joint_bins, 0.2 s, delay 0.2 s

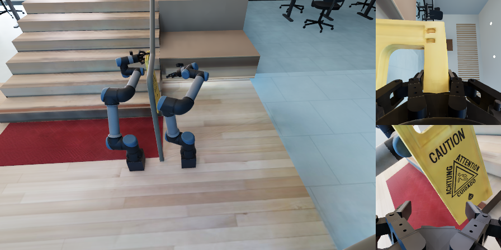R joints -205 -98 91 -76 -30 -68, 521 -107 663, 31 81 -51, 73 -54 -42, 85. L joints -186 -63 64 -181 -151 -90, 691 87 795, 38 -92 0, 0 -1 100, 34. Camera -1159 -170 1700, 70 -5 -71, -7 -100 0

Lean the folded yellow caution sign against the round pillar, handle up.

129 129 125 128 141 112 255 122 130 125 129 131 128 1
